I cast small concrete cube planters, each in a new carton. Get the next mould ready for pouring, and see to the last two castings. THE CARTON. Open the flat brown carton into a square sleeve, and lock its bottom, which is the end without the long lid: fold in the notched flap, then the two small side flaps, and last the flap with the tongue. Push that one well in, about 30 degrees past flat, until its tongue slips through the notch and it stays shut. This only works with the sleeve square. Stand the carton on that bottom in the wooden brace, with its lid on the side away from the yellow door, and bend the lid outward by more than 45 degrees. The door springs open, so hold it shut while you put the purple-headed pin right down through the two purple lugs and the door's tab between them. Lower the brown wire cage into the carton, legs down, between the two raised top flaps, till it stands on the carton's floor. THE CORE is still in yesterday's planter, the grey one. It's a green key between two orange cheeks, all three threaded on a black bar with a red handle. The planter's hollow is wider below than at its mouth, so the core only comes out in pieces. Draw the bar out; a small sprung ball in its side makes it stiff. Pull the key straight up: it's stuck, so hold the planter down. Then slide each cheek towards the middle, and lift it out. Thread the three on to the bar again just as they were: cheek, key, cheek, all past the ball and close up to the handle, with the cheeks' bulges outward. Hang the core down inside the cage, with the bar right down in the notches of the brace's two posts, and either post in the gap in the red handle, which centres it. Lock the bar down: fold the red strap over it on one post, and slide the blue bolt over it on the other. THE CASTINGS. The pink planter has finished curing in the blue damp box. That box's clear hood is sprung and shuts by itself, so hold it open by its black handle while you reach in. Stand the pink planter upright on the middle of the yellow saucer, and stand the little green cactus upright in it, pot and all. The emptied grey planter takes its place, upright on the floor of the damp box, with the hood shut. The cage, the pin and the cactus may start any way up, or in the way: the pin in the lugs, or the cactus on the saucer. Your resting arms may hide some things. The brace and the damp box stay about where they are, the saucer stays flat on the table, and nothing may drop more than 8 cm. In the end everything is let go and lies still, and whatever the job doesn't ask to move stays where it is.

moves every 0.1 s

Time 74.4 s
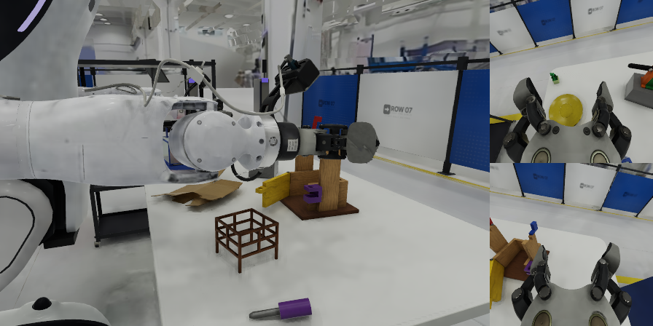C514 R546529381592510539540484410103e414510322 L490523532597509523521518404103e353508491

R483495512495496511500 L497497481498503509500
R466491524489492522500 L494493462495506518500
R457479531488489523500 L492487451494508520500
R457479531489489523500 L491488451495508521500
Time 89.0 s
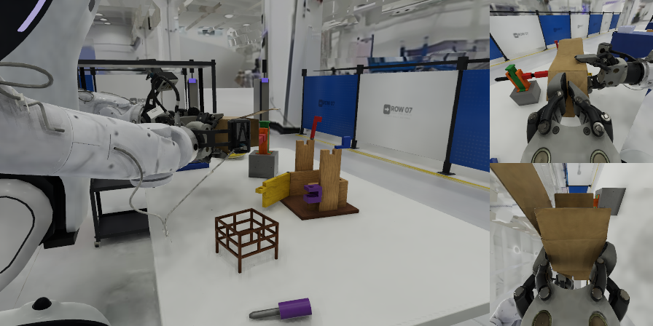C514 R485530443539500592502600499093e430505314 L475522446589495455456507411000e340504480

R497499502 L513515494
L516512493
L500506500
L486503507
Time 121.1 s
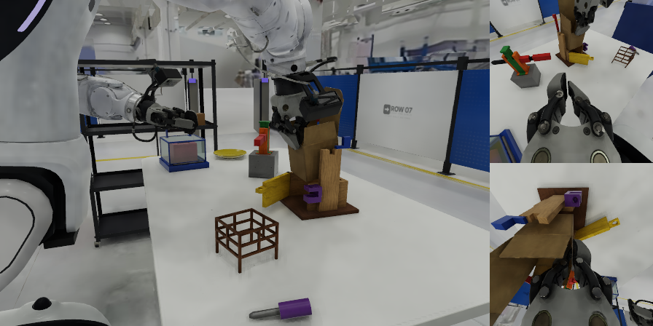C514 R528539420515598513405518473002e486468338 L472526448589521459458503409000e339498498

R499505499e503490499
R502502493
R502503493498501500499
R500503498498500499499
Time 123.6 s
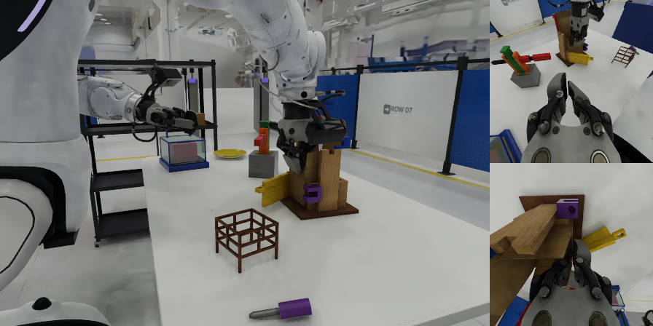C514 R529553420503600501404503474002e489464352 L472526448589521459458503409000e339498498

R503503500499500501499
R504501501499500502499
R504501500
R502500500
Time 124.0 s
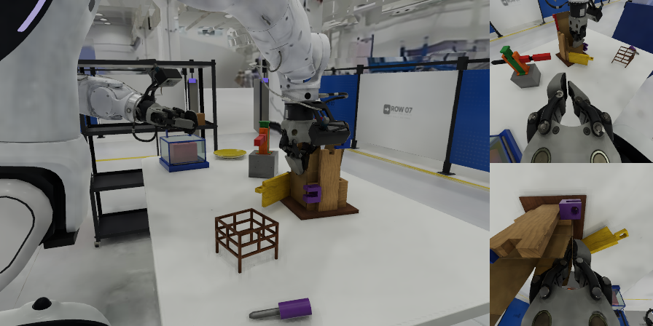C514 R530554420501600501404501474002e489464355 L472526448589521459458503409000e339498498

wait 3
R500501500
R500503500
R500502500500500500520
R500502500500500500520
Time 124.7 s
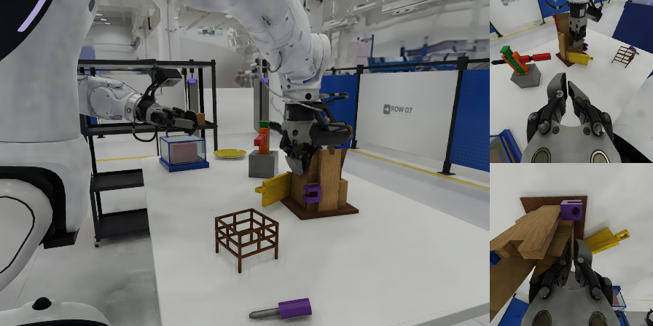C514 R531554420501600500404502474012e489464355 L472526448589521459458503409000e339498498

R499502500500500500514
hold
hold
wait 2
R499486501
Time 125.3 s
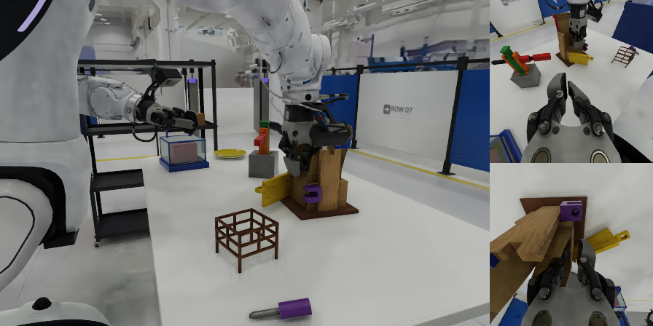C514 R530554420501600500403501474020e489464354 L472526448589521459458503409000e339498498

R499471501
R506465504503499492495
R510468506506499485495
R511475509509497476489
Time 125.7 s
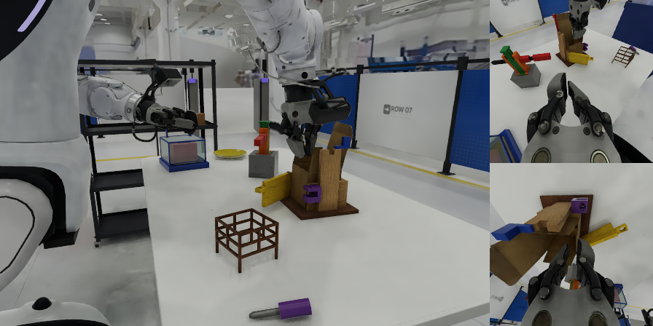C514 R535542421518598505405518474014e489460348 L472526448589521459458503409000e339498498

R514479511511496469491
R514488512509496476489
R516496511506497485495
R527503510502499493500
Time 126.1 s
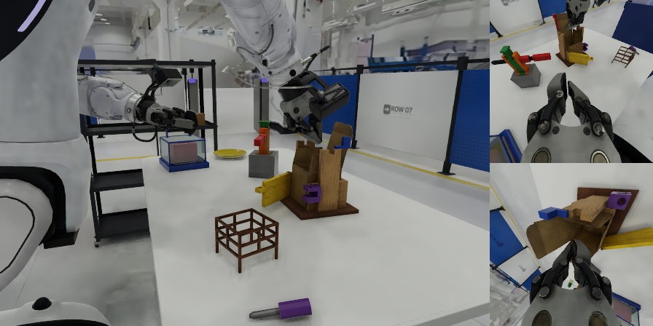C514 R543537426546587516417549474000e489460342 L472526448589521459458503409000e339498498

R531508509
R535512508e500512523
R535515507e499514524
R531520507
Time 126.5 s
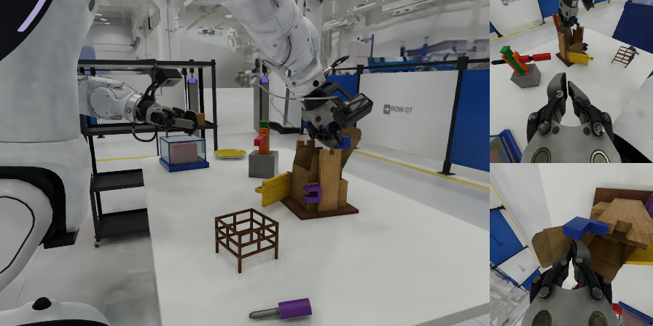C514 R554541429547587516417549473000e489463350 L472526448589521459458503409000e339498498

R531521507
R519513502
R507505497
R502500498
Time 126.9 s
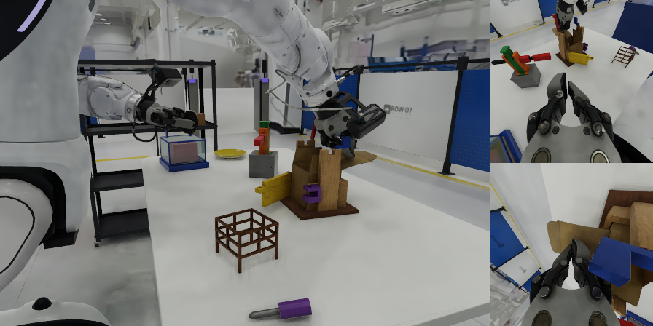C514 R562546431547587516417550474000e488465357 L472526448589521459458503409000e339498498

hold
hold
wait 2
R489488497
R478475493
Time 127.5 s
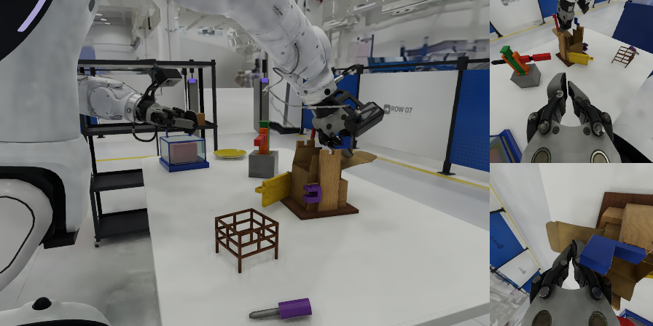C514 R559544429547587515417549474000e488464354 L472526448589521459458503409000e340498498

R473467494
R471467497
R465470495 L515507488501503501500
R460472492e496499470 L531514475502506503500
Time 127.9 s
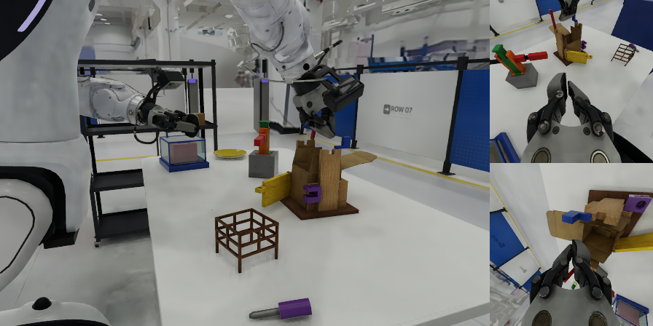C514 R549533426547587515417549475000e489460344 L473528446588522458456503410000e341499497

R454476490e494502469 L541513469502507503500
R449480489 L543510469502507502500
R454487483501496501514 L543511469502508502500
R462493477500493502506 L543511470502508502500
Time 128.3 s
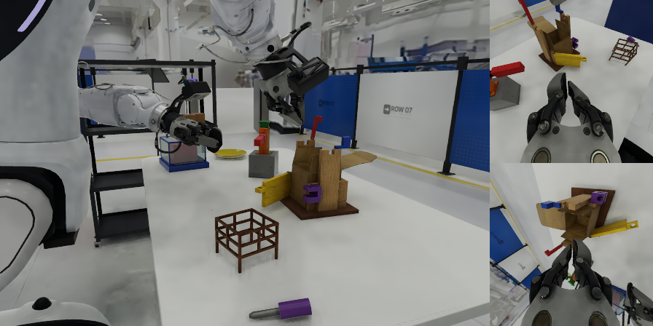C514 R529525419546587517417549472005e485460330 L490536432580530448445504417000e362511490

R476504464497484506505 L544511470502507502500
R485513456494476508500 L543512468502507503500
R495517448494476508505 L541513469502507503500
R495519449494476509505 L540514470502507503500
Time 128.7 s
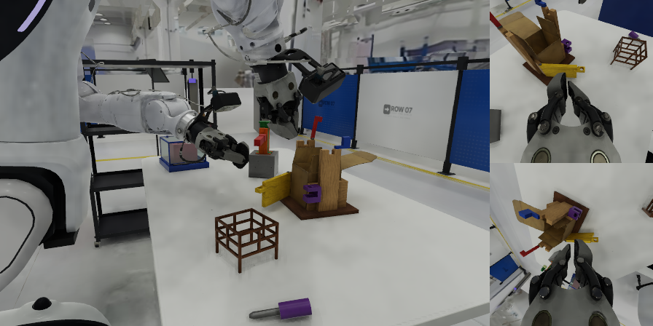C514 R522531402529593523427537442008e477456313 L505544419573536442437503423000e380514484

R496520446493476509507 L528518480501505502500
R497521446493477510505 L517520488
R497522445494477510507 L506528496
R498521443493476510505 L501532498
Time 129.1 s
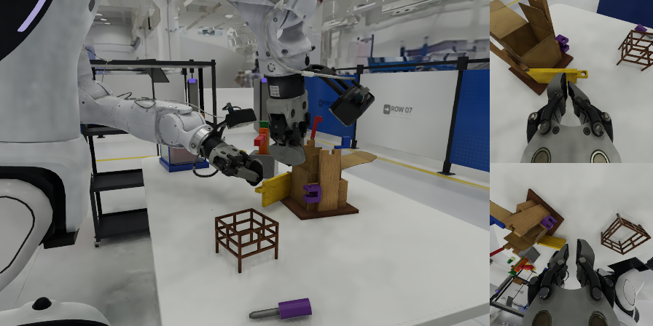C514 R520539384510597523447525419016e471452305 L510553415571537440434503425000e390514480

R496523437492473511507e496479494 L500520500
R495525431491471512505e499482498 L500507500
R494526426490469512507e502485502 L501498499
R494526424490468513505
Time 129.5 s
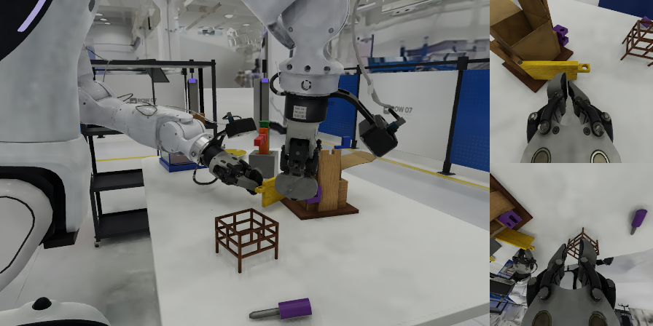C514 R517547363490598515480513403024e471447304 L510557415570537440434503425000e390514480

R495524428490470512507
R498521438492475510505
R498520446493476509507
R498521446493476509505
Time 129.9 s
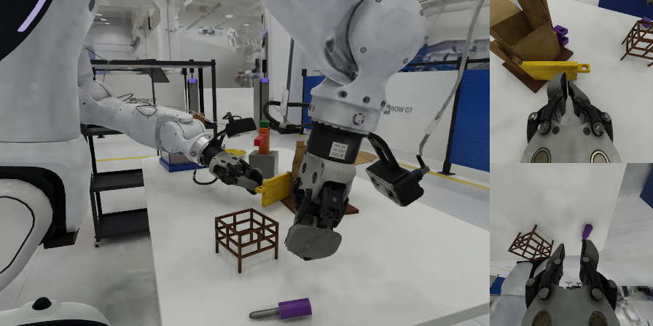C514 R514556337473596497519502402033e475446308 L510557415570537440434503425000e390514480

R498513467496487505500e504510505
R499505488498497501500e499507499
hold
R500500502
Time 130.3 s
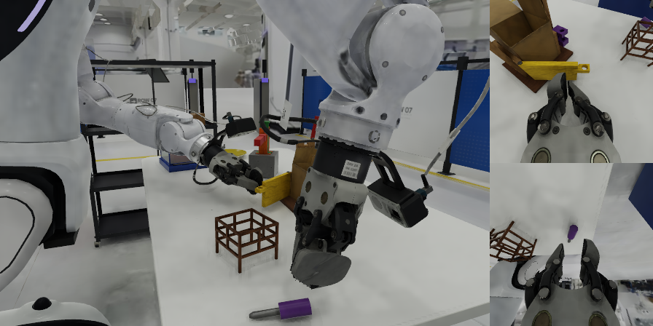C514 R514558331471595492526499403034e476448309 L510557415570537440434503425000e390514480

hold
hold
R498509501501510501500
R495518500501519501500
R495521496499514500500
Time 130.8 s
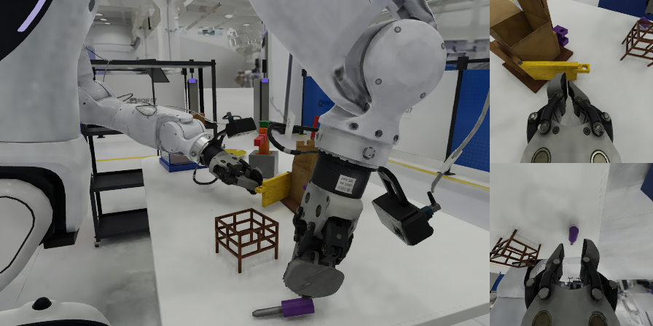C514 R513562332470595497511500401034e476451310 L510557415570537440434503425000e390514480

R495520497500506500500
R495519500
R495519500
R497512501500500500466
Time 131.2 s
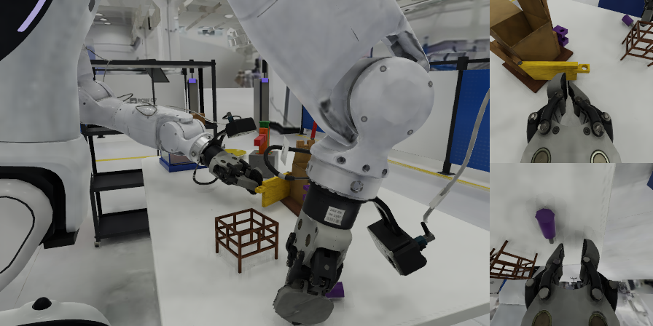C514 R510570331469595498507500400028e476454311 L510557415570537440434503425000e390514480

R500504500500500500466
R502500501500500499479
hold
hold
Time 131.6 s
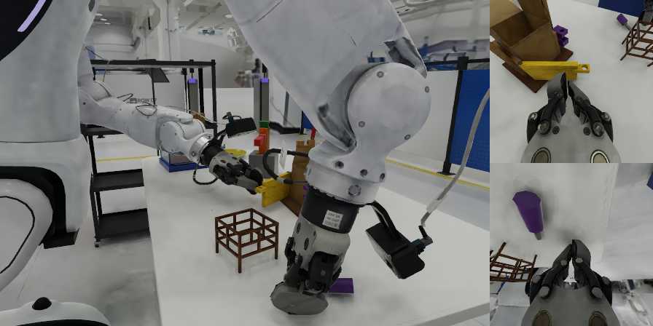C514 R510570331469595498507500400000e477454311 L510557415570537440434503425000e390514480

hold
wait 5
R501486500
R502473500
R511475507500505499514
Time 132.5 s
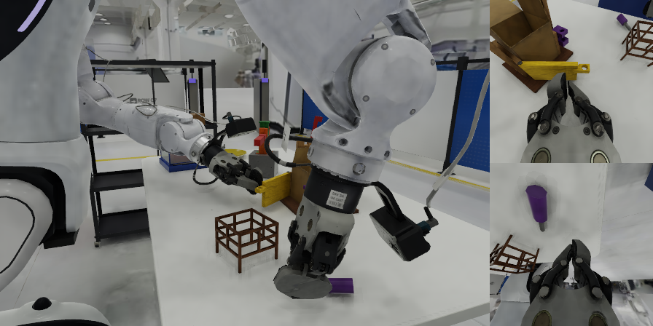C514 R512564332470595498506500400001e475452309 L510557415570537440434503425000e390514480

R519484513500509498510
R525492516500511497520
R526496514500511496513
R521499510499509497508
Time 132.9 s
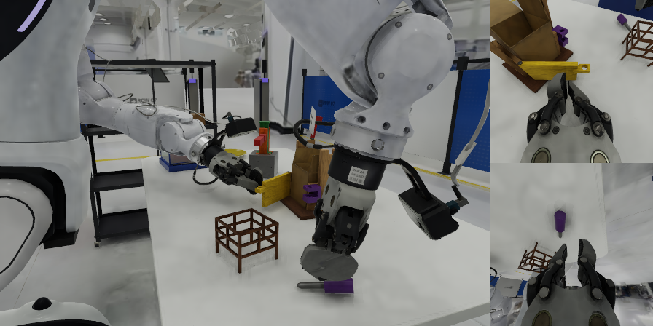C514 R520561338474596502493500400021e478451312 L510557415570537440434503425000e390514480

R511500505499505499500
R509500505500504499514e501506503
R510500505500505499514e501507503
R510500506500505499508
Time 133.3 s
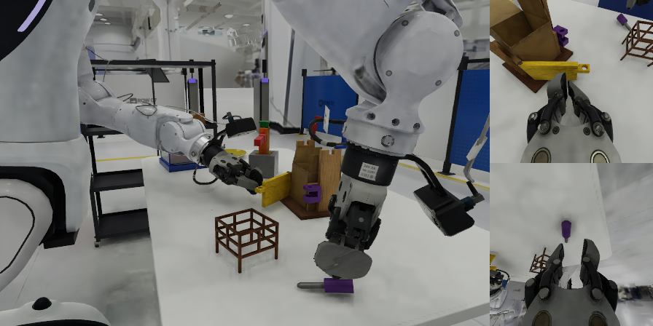C514 R525560340476597503485500401035e479453314 L510557415570537440434503425000e390514480

R508500505500504499500
R507500504500503499500
R507500503500503499500
R506500503500503499500
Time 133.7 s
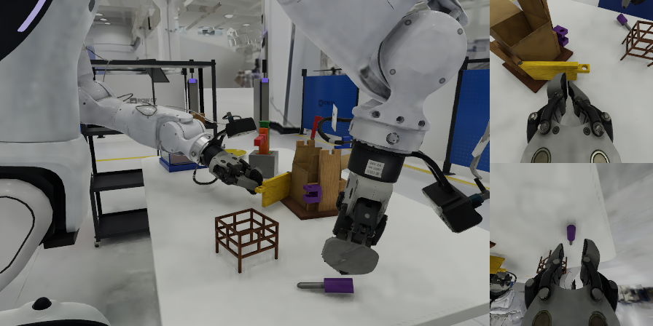C514 R529560342478597504480500402036e480454316 L510557415570537440434503425000e390514480

R506501503500503499500
R504501503
R502501501
hold
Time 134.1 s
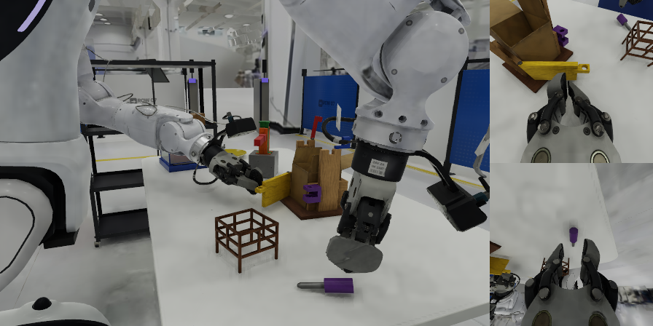C514 R530560343479598505478500402036e480454317 L510557415570537440434503425000e390514480

hold
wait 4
R498508501
R497514501
R497512500
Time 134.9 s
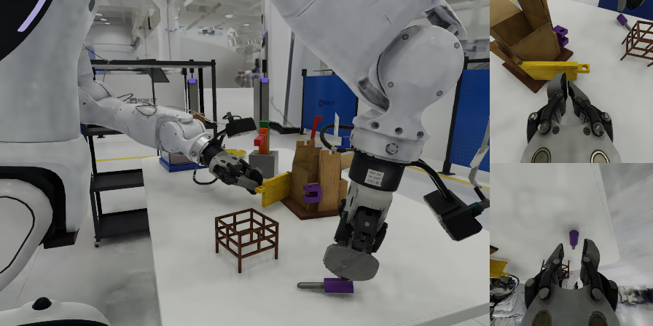C514 R529563343478598505478500402036e481456318 L510557415570537440434503425000e390514480

R498510500
R499509501
R498509501
R499507500
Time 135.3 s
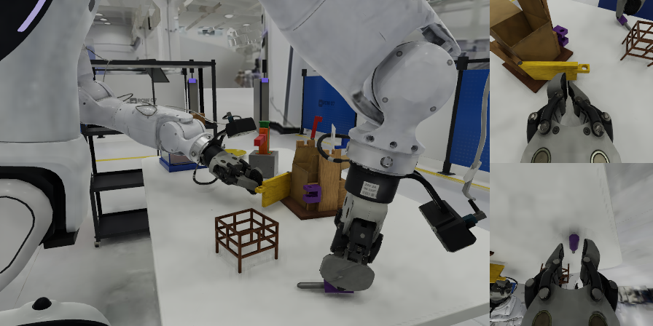C514 R528567343478598505478500402036e481458319 L510557415570537440434503425000e390514480

R499507500
R499507500
R499507500
R500505500
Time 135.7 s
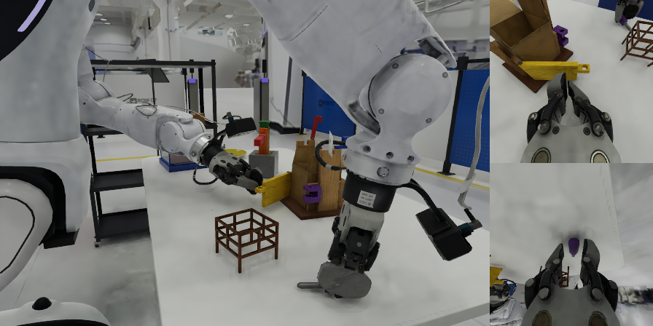C514 R528569344478598505478500402036e481459319 L510557415570537440434503425000e390514480

R500503500
hold
hold
hold
hold
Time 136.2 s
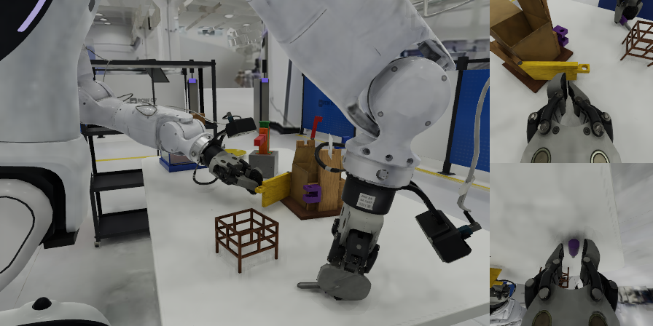C514 R528570344479598505478500402036e481459320 L510557415570537440434503425000e390514480

R500500500500500500464
R500500500500500500464
R500500500500500500478
R500500500500500500483
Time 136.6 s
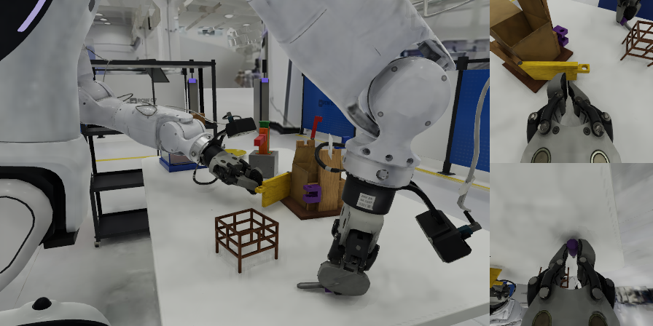C514 R528570344479598505478500402018e481459319 L510557415570537440434503425000e390514480

R500500500500500500483
R500500500500500500483
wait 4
R500480500
R500460500
R502453507501498496490
R501457515502496492490
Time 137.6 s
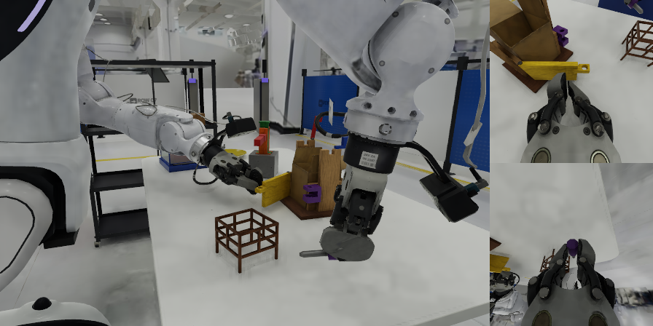C514 R528558344480598505478500402018e479453314 L510557415570537440434503425000e390514480

R499467534506489479490
R499474550509483467490
R492477562511479465490
R491478563510479465490e471509475
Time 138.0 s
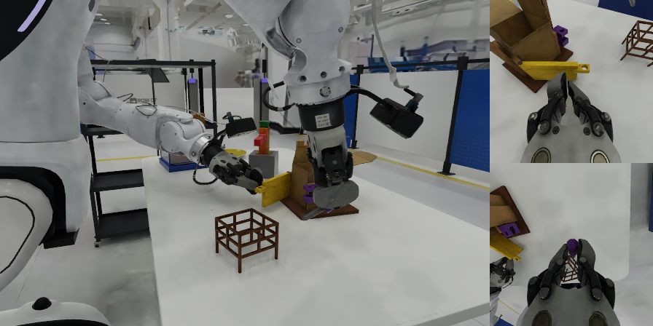C514 R531546362526595516506515401018e466449299 L510557415570537440434503425000e390514480

R490480561510480464490e479512484
R489481561510480465490
R488483560510480466490
R488485558509480466490
